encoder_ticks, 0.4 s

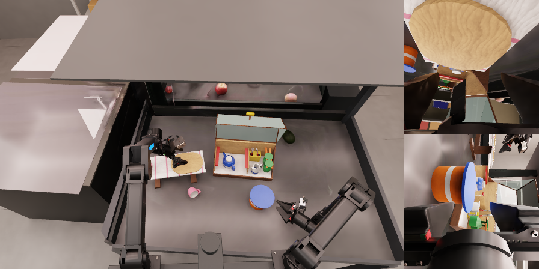R joints -52 176 70 -12 -77 -29, 266 -319 101, 69 69 -22, 15 15 98, 63. L joints 0 162 117 -33 44 66, 519 132 169, 14 -71 -70, 95 30 -12, 83. Camera -84 30 1219, 57 0 -82, -3 -100 -2
1459,4051,2841,1908,1171,1715,63,2046,3886,3375,1673,2553,2800,83

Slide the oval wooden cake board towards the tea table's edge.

1438,4023,2829,1816,1181,1642,64,2041,3897,3387,1683,2542,2789,84
